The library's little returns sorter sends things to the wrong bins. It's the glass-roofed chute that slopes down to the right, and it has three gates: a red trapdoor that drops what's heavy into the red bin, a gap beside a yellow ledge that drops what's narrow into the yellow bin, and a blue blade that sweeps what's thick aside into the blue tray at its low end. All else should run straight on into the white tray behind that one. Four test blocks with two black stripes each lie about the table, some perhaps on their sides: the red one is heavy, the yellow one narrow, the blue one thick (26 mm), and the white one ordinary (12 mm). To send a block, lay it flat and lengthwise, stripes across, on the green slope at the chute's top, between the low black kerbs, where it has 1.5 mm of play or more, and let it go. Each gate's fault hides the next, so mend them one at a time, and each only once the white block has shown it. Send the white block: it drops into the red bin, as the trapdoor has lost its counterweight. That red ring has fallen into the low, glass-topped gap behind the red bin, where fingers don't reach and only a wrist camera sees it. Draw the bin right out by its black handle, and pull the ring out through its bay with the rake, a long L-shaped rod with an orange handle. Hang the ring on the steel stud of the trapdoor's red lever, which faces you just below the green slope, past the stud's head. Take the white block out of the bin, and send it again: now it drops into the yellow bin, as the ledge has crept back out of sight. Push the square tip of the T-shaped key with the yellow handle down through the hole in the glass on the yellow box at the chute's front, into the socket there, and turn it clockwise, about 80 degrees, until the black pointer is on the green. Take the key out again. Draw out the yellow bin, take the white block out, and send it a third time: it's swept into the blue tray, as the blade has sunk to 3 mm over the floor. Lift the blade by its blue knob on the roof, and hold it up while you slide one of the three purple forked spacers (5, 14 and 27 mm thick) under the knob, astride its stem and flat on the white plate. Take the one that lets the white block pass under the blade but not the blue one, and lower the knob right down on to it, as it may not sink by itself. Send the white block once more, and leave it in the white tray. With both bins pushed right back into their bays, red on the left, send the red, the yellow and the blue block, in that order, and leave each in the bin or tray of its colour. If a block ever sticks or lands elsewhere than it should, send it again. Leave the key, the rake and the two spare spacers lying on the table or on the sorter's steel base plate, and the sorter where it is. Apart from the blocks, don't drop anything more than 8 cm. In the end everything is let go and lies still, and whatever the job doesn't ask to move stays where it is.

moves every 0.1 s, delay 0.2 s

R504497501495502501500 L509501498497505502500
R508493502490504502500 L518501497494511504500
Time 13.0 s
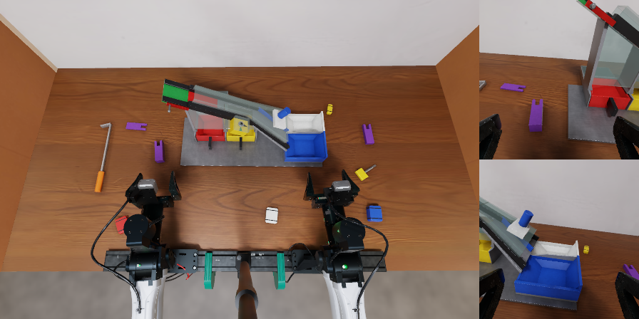C571 R565682301496509599600492505096 L441685302496514599600498505095

R514483504487506503500 L527497495493516506500
R516467505489508504500 L536489495494521507500
R516465506489508505500 L541487494494524508500
R515467506488508505500 L541489493494525508500
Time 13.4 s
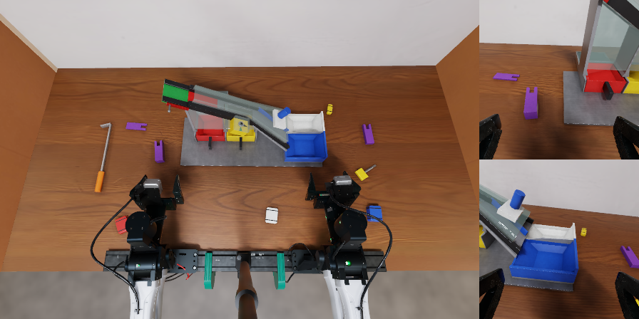C571 R569685302501526596600493501096 L445689301503525597600501497095

R516468507488508505500 L541490492494525508500
R516467508489508505500 L542490492495525508500
R516467508489508505500 L543491492495525508500
R515467508489508504500 L542493492496525507500
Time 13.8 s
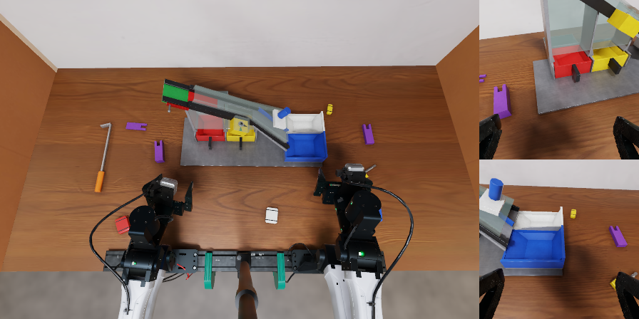C571 R574681302508547588600496493096 L457690298523536590596507472095

R514468509490507504500 L542494492496524507500
R514469509492507503500 L543495492496524507500
R510474508498505502500 L544494492497525506500
R506478507502503501500 L543494493497524506500
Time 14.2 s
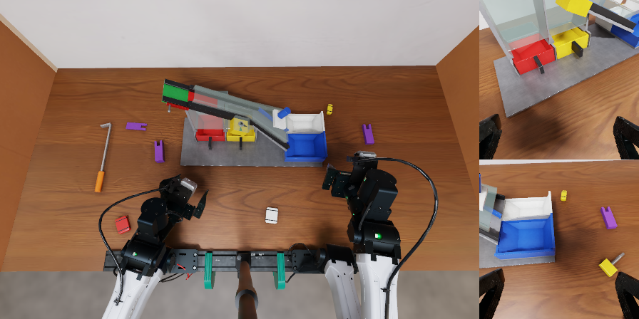C571 R579676303512565575599498485096 L470692295541548577585511448095

R504483504504502501500 L545495492497525505500
R503483504505502500500 L546495492498525505500
R502483504505502500500 L547497491498525504500
R502484504505501500500 L548499491498525504500
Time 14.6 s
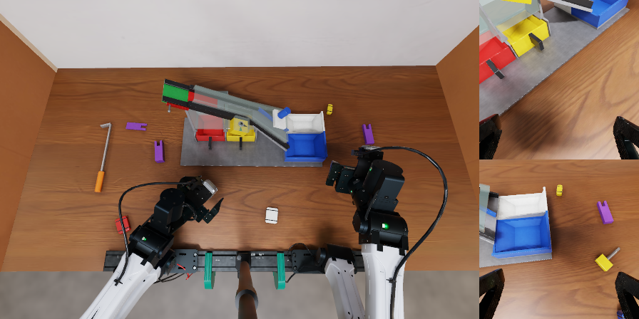C571 R580675304513568572599499483096 L483696292554559561568512428095

R501486504504501500500 L548500490498525503495
R501491502 L547501489498526503495
R501495501 L535497492499519501500
R500498501 L536496491500519500500
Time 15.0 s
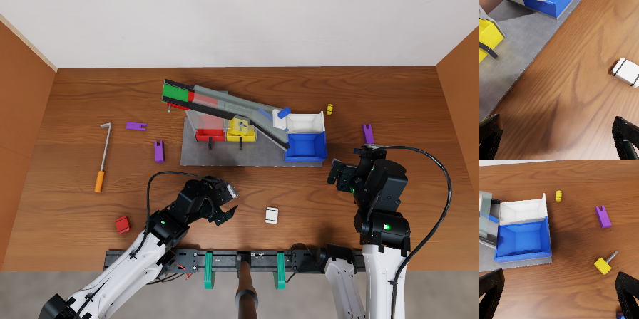C571 R581672305514566574598500482096 L496701289561568541547510413092

R500498500 L540498490500521500500
L535498491500518499500
L535501489499519499500
L539503487498520500500
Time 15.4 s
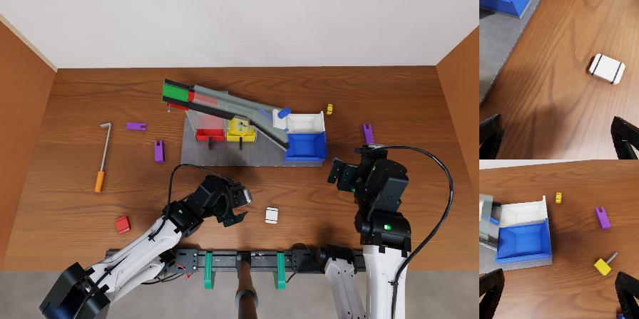C571 R581671305514566574598500482096 L505705286564572526530508405091

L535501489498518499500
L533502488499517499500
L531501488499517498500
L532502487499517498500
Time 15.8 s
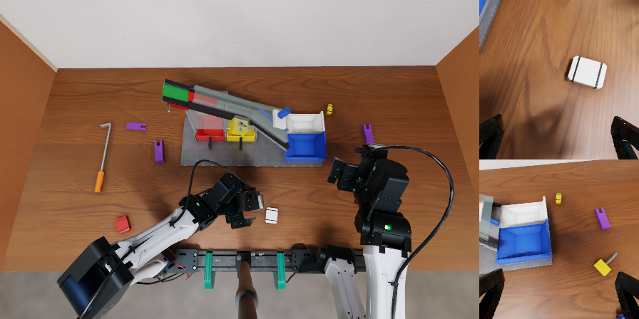C571 R581671305514566574598500482096 L513710282564576512514505401091

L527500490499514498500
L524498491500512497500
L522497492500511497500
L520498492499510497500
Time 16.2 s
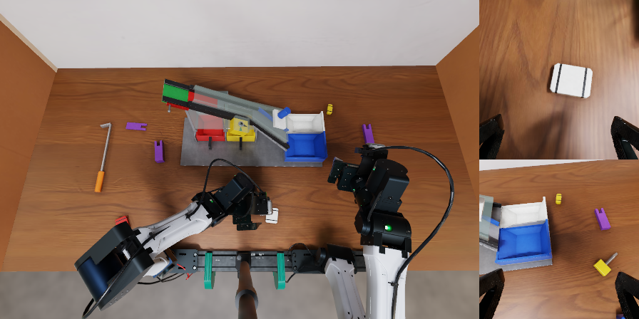C571 R581671305514565574598500482096 L519713279563578502501502400091

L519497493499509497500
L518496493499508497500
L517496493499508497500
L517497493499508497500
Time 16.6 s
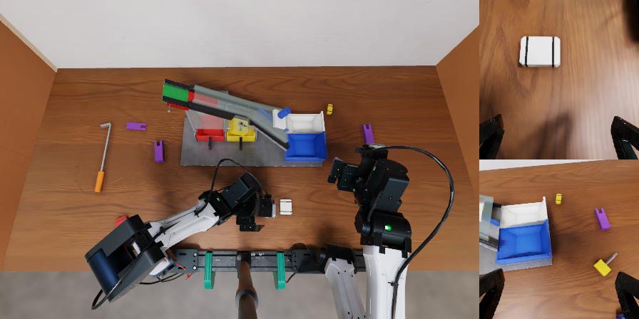C571 R581671305514565574598500482096 L522715277562579497494501400091

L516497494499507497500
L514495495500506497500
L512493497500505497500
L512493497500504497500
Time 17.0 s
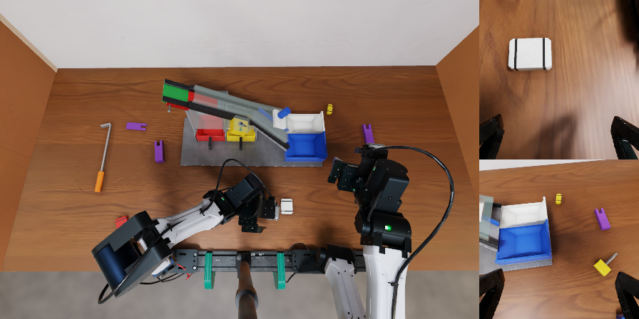C571 R581671305514565574598500482096 L524717275561579494490500401091

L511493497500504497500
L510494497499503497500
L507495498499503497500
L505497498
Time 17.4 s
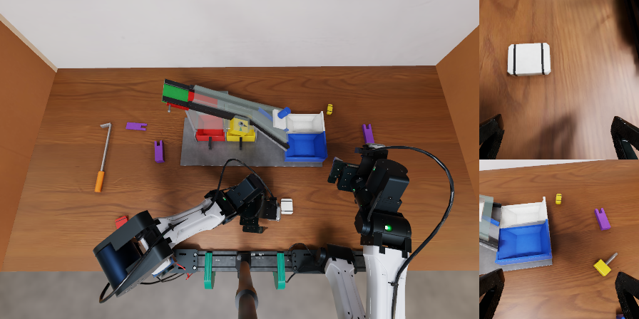C571 R581671305514565574598500482096 L526716275562578493488501401091

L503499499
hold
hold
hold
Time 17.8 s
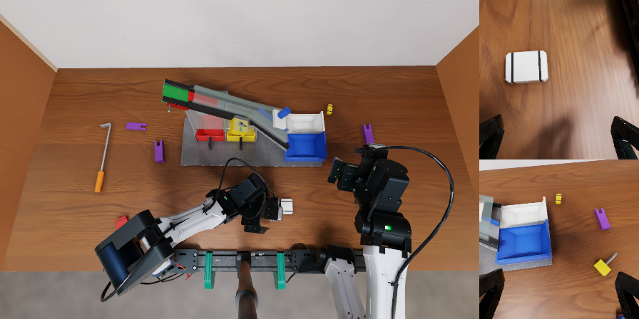C571 R581671305514565574598500482096 L527715274563577491485500401091

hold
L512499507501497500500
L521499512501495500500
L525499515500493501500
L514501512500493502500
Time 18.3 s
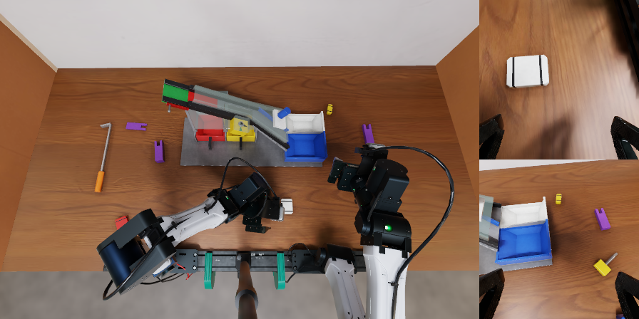C571 R581671305514565574598500482096 L528715275563577490485500401091

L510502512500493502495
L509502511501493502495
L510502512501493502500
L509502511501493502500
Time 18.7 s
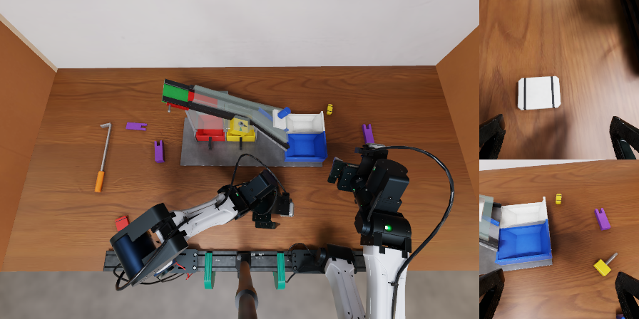C571 R581671305514565574598500482096 L536714278565576492488500401088

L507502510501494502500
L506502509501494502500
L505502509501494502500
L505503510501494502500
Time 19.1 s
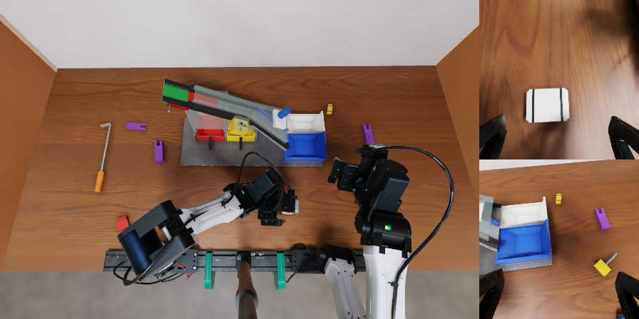C571 R581671305514565574598500482096 L540714280565576494490500400087

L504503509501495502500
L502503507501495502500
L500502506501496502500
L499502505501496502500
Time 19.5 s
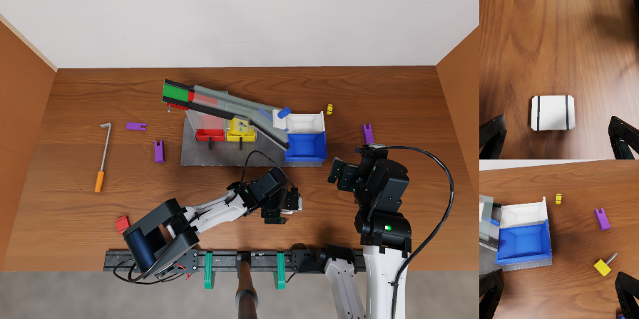C571 R581671305514565574598500482096 L542714281565576495492501400087

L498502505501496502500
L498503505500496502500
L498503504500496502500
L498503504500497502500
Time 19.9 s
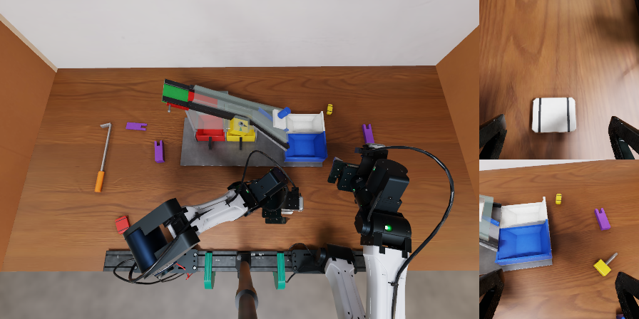C571 R581671305514565574598500482096 L543714281565576496493501400087

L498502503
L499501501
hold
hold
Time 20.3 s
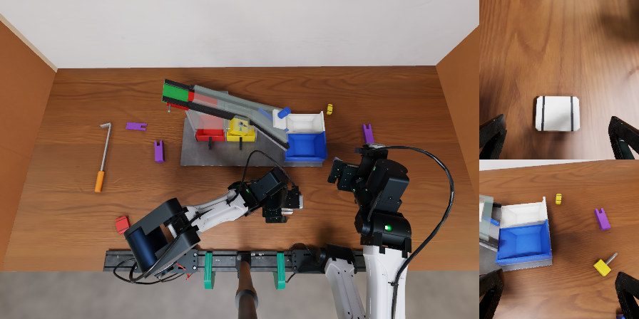C571 R581671305514565574598500482096 L542714283564577498496501400087

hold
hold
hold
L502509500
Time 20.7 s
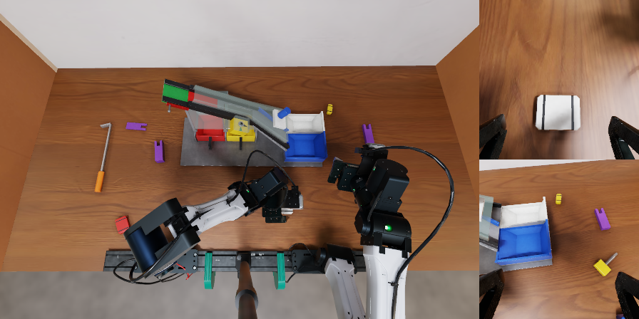C571 R581671305514565574598500482096 L542714283564577498496501400087

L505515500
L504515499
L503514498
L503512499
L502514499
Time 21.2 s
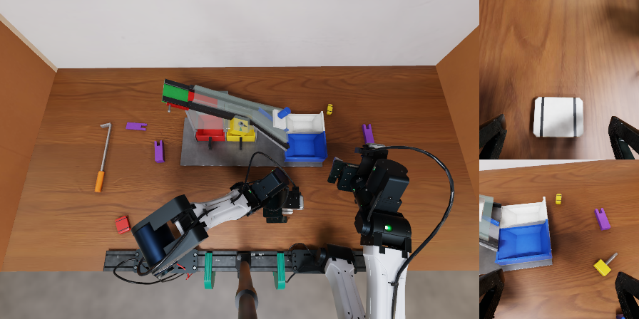C571 R581671305514565574598500482096 L543718283563578498496500400087

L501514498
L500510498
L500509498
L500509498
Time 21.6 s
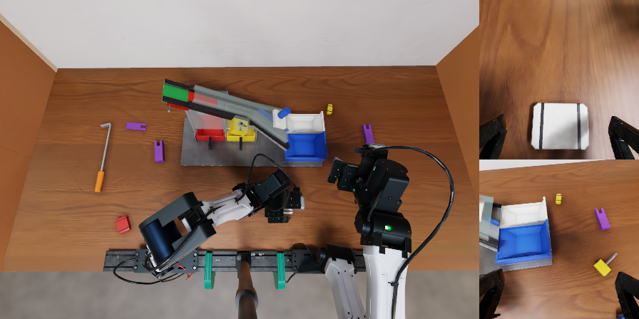C571 R581671305514565574598500482096 L545722283564577498496501400087

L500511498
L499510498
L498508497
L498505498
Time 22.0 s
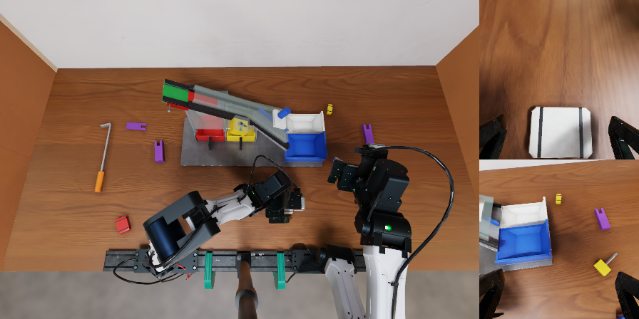C571 R581671305514565574598500482096 L546724283564577498496501400087

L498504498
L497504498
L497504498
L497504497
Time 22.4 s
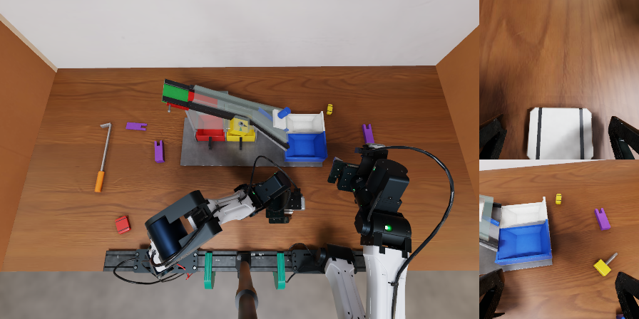C571 R581671305514565574598500482096 L546724283564577498496501400087

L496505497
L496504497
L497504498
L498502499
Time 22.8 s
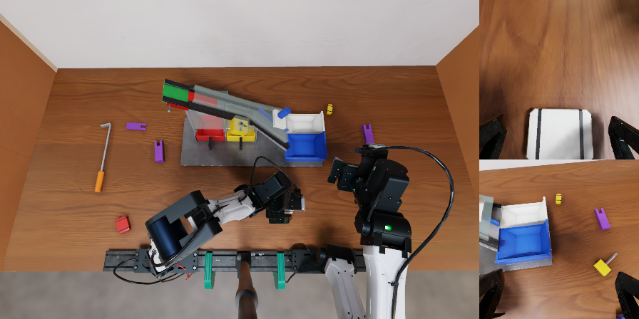C571 R581671305514565574598500482096 L546725283564577498496501400087

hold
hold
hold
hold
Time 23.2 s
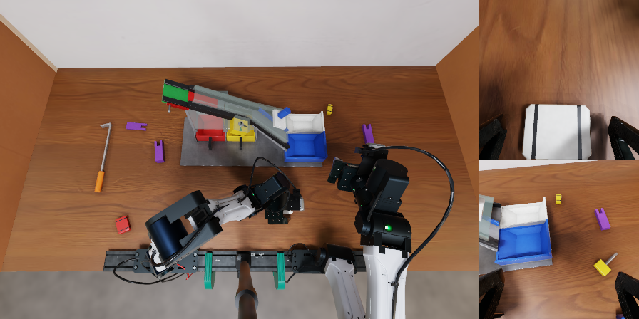C571 R581671305514565574598500482096 L545726282563577498496501400087

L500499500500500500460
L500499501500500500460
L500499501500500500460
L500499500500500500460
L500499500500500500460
